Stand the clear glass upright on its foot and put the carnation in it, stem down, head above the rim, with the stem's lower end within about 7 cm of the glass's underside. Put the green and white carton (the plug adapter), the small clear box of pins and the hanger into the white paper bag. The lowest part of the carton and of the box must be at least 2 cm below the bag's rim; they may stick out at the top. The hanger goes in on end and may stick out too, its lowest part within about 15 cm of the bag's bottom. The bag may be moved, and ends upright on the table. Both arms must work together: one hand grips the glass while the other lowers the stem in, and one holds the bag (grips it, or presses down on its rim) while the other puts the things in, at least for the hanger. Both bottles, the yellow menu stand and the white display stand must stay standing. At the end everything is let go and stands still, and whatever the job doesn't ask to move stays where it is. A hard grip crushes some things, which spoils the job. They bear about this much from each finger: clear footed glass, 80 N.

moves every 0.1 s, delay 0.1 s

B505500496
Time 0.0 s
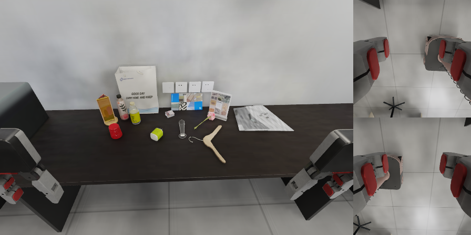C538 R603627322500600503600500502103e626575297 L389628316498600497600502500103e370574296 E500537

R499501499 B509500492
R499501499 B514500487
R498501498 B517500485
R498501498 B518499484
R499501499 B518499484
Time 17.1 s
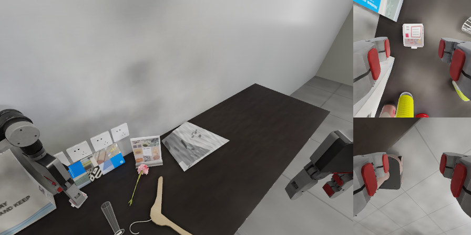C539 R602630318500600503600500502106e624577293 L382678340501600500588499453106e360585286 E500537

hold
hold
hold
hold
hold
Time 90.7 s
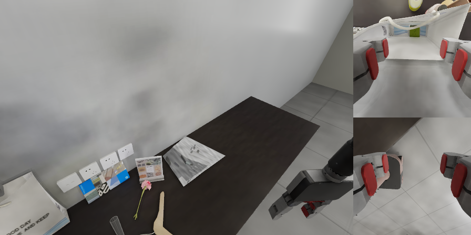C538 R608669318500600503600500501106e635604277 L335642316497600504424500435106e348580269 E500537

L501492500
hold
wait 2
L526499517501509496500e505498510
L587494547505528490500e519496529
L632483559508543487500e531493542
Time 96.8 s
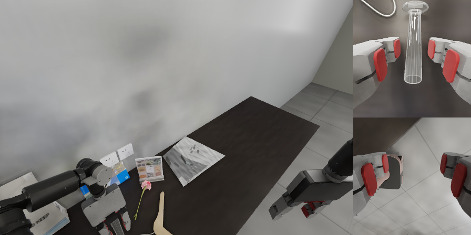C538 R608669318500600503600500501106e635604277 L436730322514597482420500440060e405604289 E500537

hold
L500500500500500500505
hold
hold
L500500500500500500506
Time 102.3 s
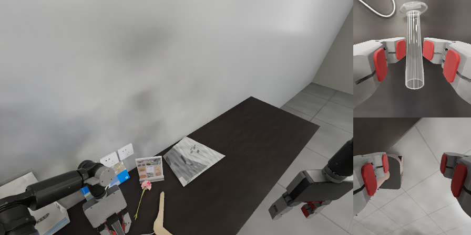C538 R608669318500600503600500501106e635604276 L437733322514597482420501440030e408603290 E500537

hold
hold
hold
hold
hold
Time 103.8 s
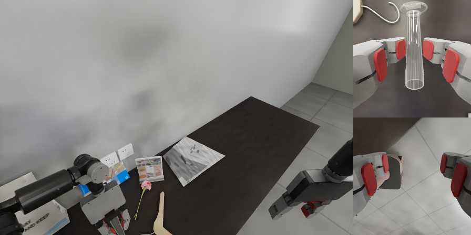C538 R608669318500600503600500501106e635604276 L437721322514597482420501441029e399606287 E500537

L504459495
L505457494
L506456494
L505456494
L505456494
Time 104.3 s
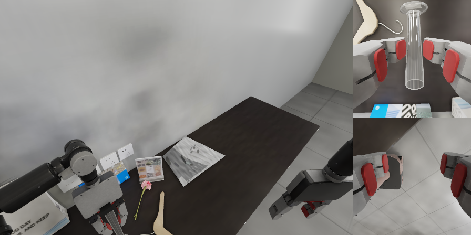C538 R608669318500600503600500501106e635604276 L439699318514597482419501441029e394606287 E500537

L505456494
L506456494
L503475497
L501494501
hold
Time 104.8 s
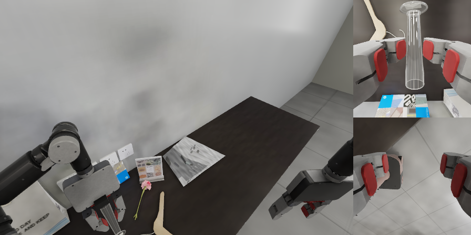C538 R608669318500600503600500501106e635604277 L441683316514597482420501441029e393603289 E500537

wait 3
B499499506
B498499511
B497498517
B496498519
B495498520
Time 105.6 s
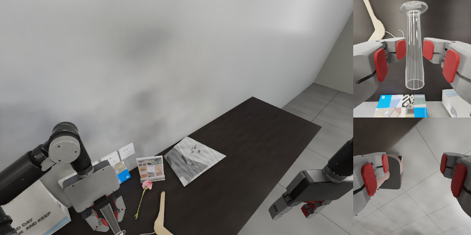C538 R608669319500600503600500502106e635604277 L440683315514597482420501440029e393603288 E500537

B495499521
B494499521
B494499521
B494499522
B495499522
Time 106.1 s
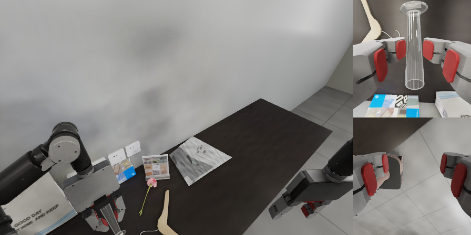C538 R605668317500600503600500503106e633603277 L438682313514597482421501439029e391601285 E500537

B495499522
B495499521
B494499521
B494499521
B494499521
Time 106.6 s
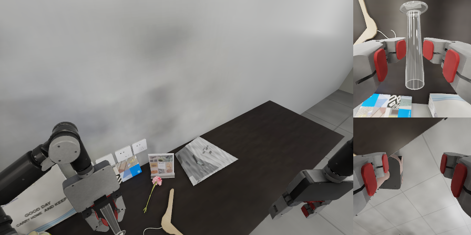C537 R604661319500600503600500502106e630596278 L436675316514597482420501440029e389594289 E500537

B494499522
B495499522
B495499522
B495499522
B494499521
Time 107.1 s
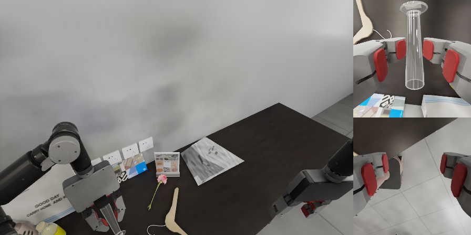C538 R602668314500600503600500502106e629603273 L434682311514597482420501440029e387602284 E500537

B494499521
B495500521
B497500521
B498501522
B498501522
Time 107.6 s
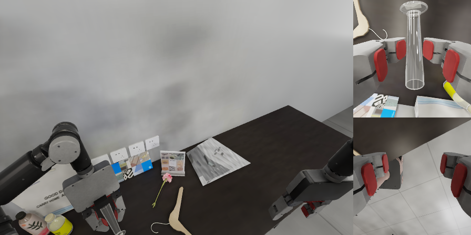C538 R607666320500600503600500503106e634601280 L439680315514597482421501439029e392600287 E500537

B498502522
B498502522
B498502521
B499502521
B499502521
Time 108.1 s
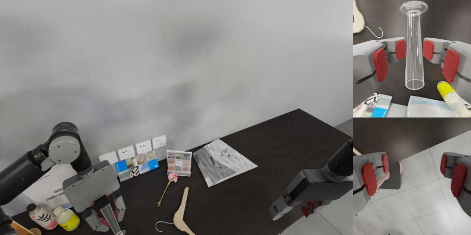C538 R606666320500600503600500503106e634601280 L439680315514597482421501439029e392600288 E500537

B499502521
B499502521
B499502522
B499502522
B499502522
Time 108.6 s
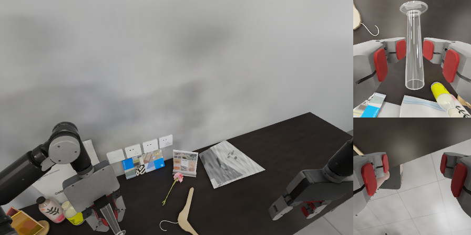C538 R600667318500600503600500502106e627602277 L432681315514597482420501440029e385601288 E500537

B499502521
B499502521
B499502521
B499502521
B499502522
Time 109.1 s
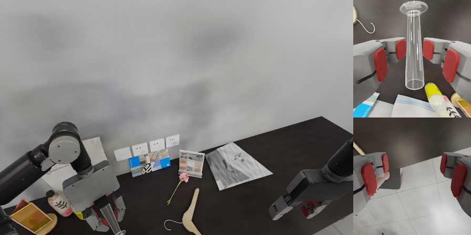C538 R600667318500600503600500502106e627602277 L432681315514597482420501440029e385601288 E500537

B499502522
B499502522
B499502522
B499502521
B499502521
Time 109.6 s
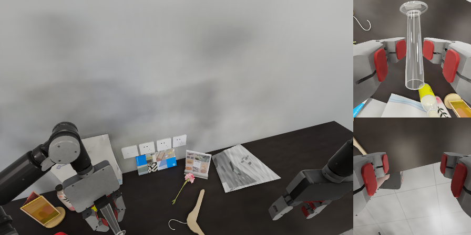C538 R603667318500600503600500502106e630602277 L436681316514597482420501440029e389600289 E500537

B499502521
B499502521
B499502522
B499502522
B499502522
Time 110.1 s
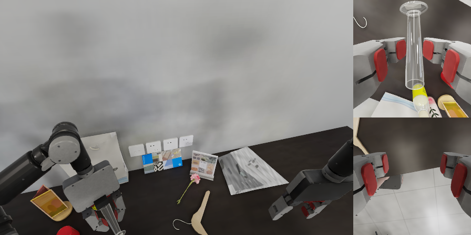C538 R603667319500600503600500502106e630602277 L436681316514597482420501440029e389600289 E500537

B499502521
B499502521
B499502521
B499502522
B499502522
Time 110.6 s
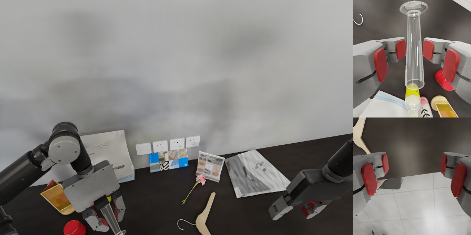C538 R607667320500600503600500503106e634602279 L440681315514597482421501439029e393600287 E500537

B499502522
B499502522
B499502521
B499502521
B499502521
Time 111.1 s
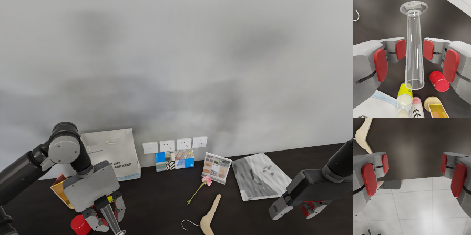C538 R607667320500600503600500503106e634602279 L440681315514597482421501439029e393600287 E500537

B499503521
B499503521
B499503522
B499502522
B499502522
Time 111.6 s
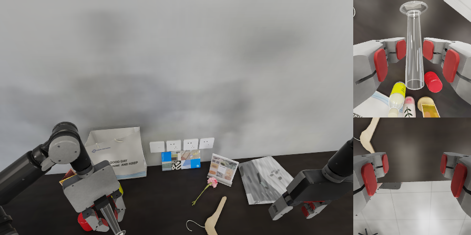C538 R605667317500600503600500502106e632602276 L437681313514597482420501440029e390601286 E500537

B499502521
B499502521
B499502521
B499502521
B499502522
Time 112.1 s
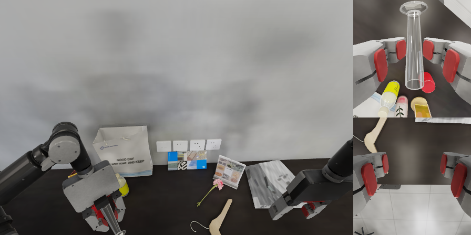C538 R605667317500600503600500502106e632602276 L437681313514597482420501440029e390601286 E500537

B499502522
B499502522
B499503521
B499503521
B499503521
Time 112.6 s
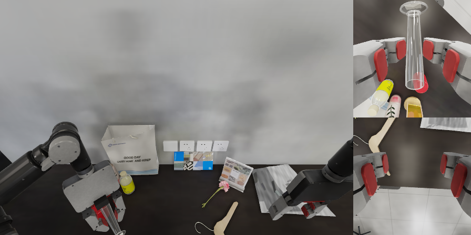C538 R604669319500600503600500502106e631603278 L436682315514597482420501440029e390602288 E500537

B500502521
B500502522
B500502522
B500502522
B500502521
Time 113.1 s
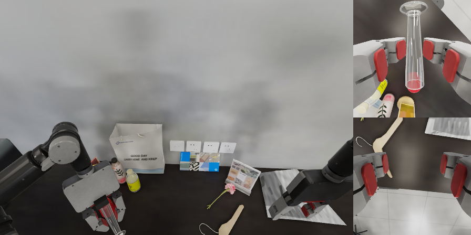C538 R604669319500600503600500502106e631603278 L437682315514597482420501440029e390602288 E500537

B500502521
B500502521
B500502522
B500503522
B501502522
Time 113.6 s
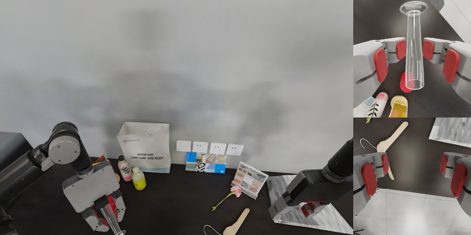C538 R603666323500600503600500503106e631600282 L436679318514597482421501439029e389599291 E500537

B501502521
B502502521
B503502521
B504502521
B504501521
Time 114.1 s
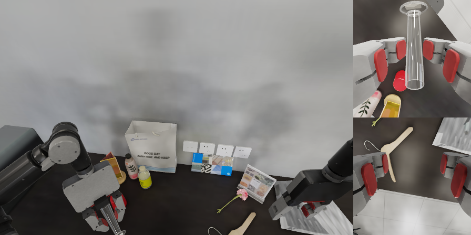C538 R603666323500600503600500503106e631600282 L436679319514597482421501439029e389599291 E500537

B504501522
B504501522
B505501522
B505502522
B505502521
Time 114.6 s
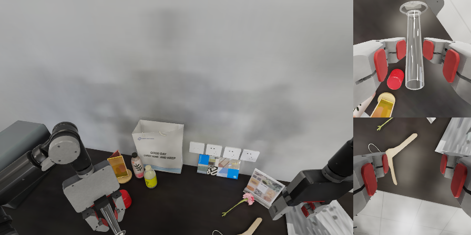C538 R604668318500600503600500502106e631603277 L437682314514597482420501440029e390601287 E500537

B504502521
B504501521
B504501521
B504501521
B505501522
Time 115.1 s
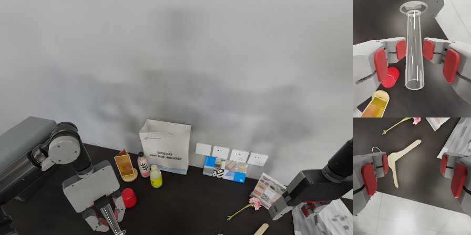C538 R606667319500600503600500504106e634602278 L439681313514597482421501439029e392601285 E500537

B505501522
B505501521
B504501522
B504501521
B504502521
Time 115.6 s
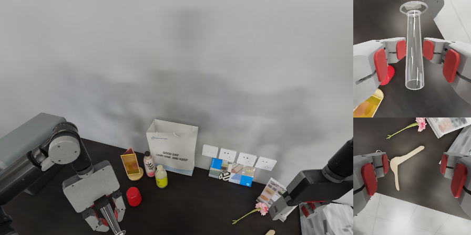C539 R605667317500600503600500503106e632601276 L437681312514597482421501439029e390600285 E500537

B503501516
B503501510
B502501506
hold
hold
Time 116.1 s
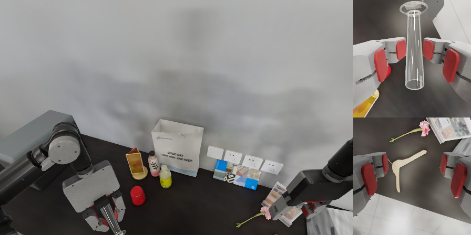C539 R605667316500600503600500502106e632601275 L438681313514597482420501440029e391600286 E500537

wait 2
L502500499e500501500
L507502496498497498500e500502499
L514504492496493497500e501504497
L521506488494489495500e502506496
L528506484492487494500e502508494
L534506482490484493500e503509493
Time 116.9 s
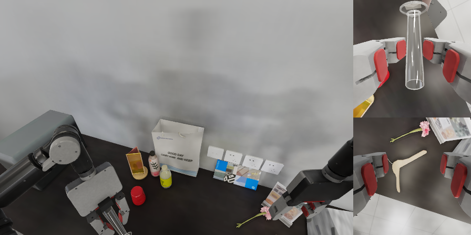C539 R605667316500600503600500502106e632601275 L446682308523595477430500429029e391603284 E500537

L540505480488481492500e504511492
L545503478485478491500e504512490
L549500478483476491500e505512489
L551497480480474491500e506513488
L553493482477473491500e506513488
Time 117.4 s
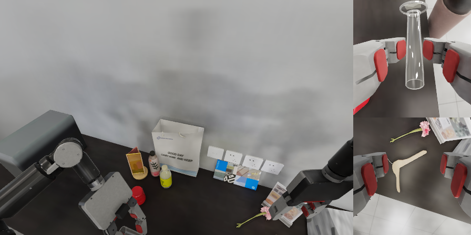C539 R605667316500600503600500502106e632601275 L471683298550580467465484408029e393609279 E500537

L555489485474471491500e506513486
L555486490472470491500e506515484
L553484495469469492500e507515482
L549483501466469492500e507514482
L545482508464469492500e506514481
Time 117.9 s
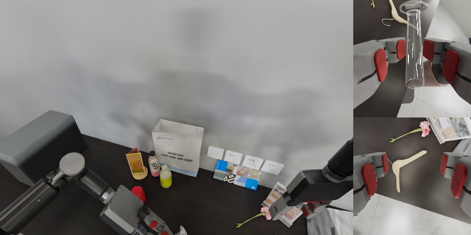C539 R605667316500600503600500502106e632601275 L500675294580551468510437423029e397616271 E500537

L539483514462469492500e506514479
L534485520461469492500e507514478
L527489525460470492500e507512478
L519494529459472491500e508510480
L512501532458473490500e509508481
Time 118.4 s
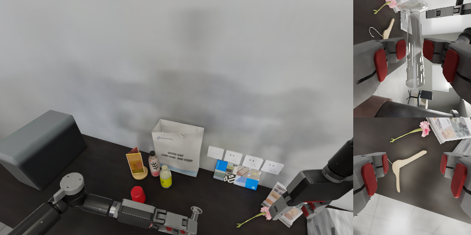C539 R605667316500600503600500502106e632601275 L516668306597522493522402498029e400622260 E500537

L506506534458473490500e508508480
L499513532459475490500e507508479
L493520529460476490500e508506481
L489524527462477490500e507506481
L486529522464479490500e507504483
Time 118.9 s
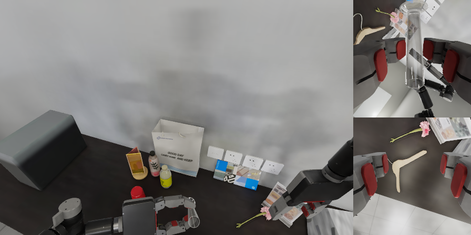C539 R605667316500600503600500502106e632601275 L515675323595512528488429570029e404626250 E500537

L484531518467480490500e507503485
L483532513470482490500e506503486
L483532508473484491500e505502488
L483530506476485492500e504502487
L485527502480488494500e504502488
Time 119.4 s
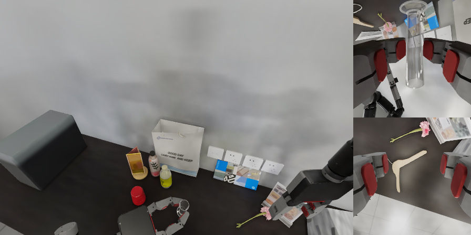C539 R605667316500600503600500502106e632601275 L506691330585517550454479586029e407627243 E500537

L488522501484490495500e503501491
L492516500489493496500e502501495
L496509499494496498500e501500498
L498503500e501500498
hold
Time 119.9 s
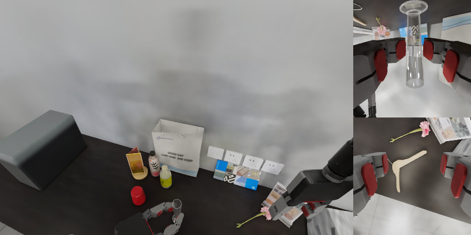C539 R605667316500600503600500502106e632601275 L502699331580522556443497582029e408627240 E500537

hold
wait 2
L500505500
L500509501
L499509503
L499507503
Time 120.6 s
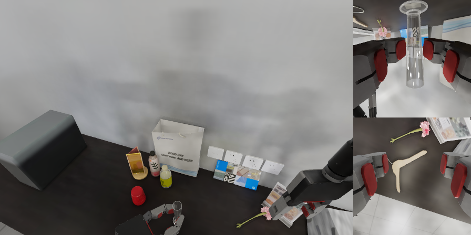C539 R605667316500600503600500502106e632602275 L503702330580523555444497582029e409627244 E500537

L499506502
L500508500
L500506501e499504509
L500507501e499506508
R501498500 L500506500
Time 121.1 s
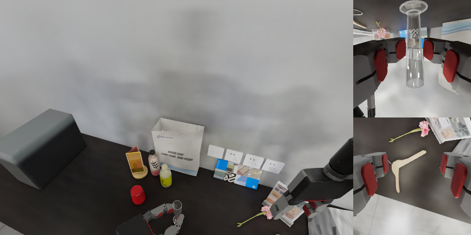C538 R606666322500600503600500501106e632601281 L503703337580523555444498583029e408626257 E500537

L500505501
R500498500 L500504500
L500504500e500505501
L500505500
L500503501
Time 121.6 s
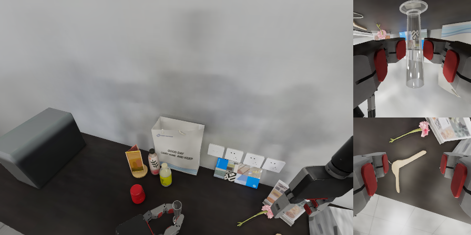C538 R605663318500600503600500502106e631600279 L501703333580523556443498582029e407625253 E500537

L500503501
L500504500
L500503500
L500503500
L500503501e499506501
